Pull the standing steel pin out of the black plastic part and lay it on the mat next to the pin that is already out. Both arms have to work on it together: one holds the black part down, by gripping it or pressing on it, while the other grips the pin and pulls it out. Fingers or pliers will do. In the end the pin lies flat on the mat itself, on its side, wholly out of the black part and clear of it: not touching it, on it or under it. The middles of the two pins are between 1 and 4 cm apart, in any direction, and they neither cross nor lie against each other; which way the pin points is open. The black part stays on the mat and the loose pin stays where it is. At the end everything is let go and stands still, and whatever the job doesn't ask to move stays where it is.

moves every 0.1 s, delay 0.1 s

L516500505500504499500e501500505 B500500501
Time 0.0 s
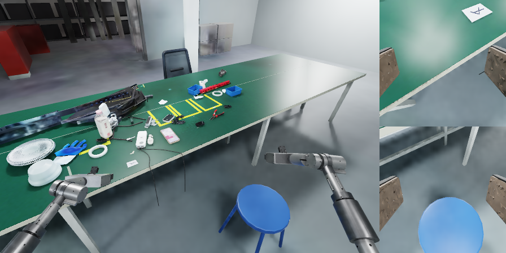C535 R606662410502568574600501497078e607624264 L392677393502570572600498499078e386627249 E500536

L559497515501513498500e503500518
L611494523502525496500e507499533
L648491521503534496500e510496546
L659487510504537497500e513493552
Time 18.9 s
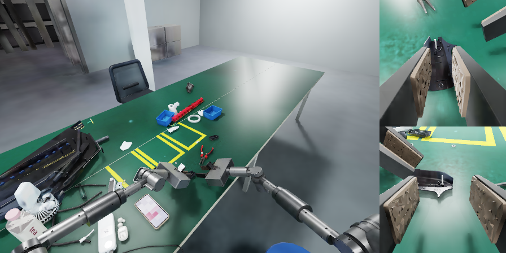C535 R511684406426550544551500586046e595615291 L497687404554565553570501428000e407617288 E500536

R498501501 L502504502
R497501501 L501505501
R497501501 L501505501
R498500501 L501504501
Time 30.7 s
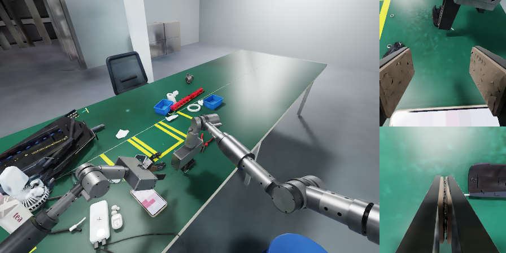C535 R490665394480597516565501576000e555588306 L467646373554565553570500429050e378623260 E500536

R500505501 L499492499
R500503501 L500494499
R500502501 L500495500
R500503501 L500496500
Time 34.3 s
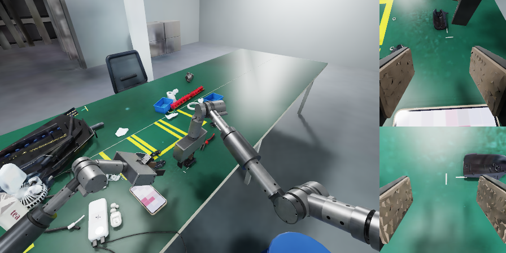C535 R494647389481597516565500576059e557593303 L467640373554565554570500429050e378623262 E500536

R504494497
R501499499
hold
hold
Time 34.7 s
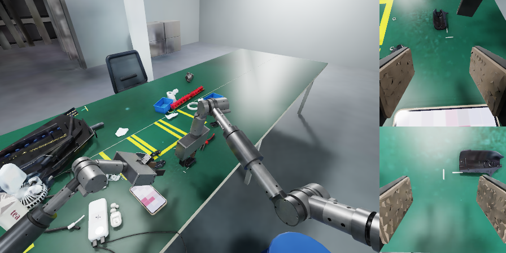C535 R496646389481597516565500576059e557593302 L467640373554565554570500429050e378623262 E500536

hold
hold
hold
hold
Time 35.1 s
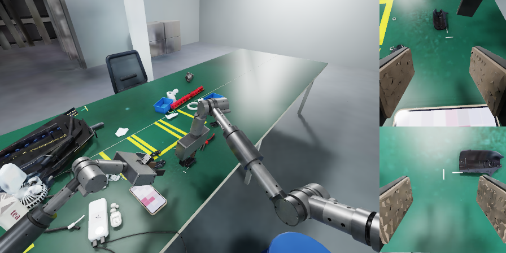C535 R496646389481597516565500576059e557593302 L467640373554565554570500429050e378623262 E500536

hold
hold
hold
hold
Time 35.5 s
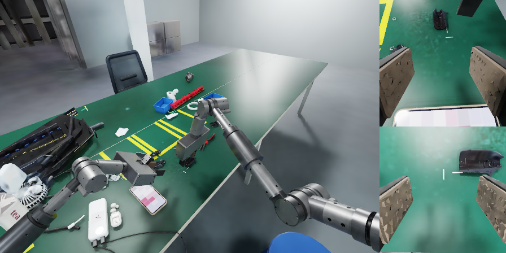C535 R496646389481597516565500576059e557593302 L467640373554565554570500429050e378623262 E500536

hold
hold
hold
hold
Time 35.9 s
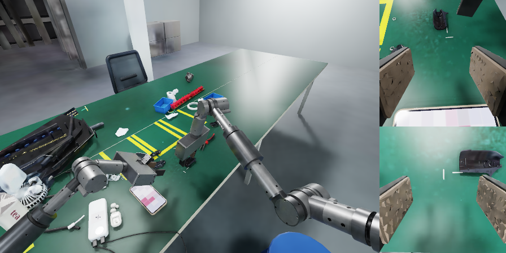C535 R496646389481597516565500576059e557593302 L467640373554565554570500429050e378623262 E500536

done
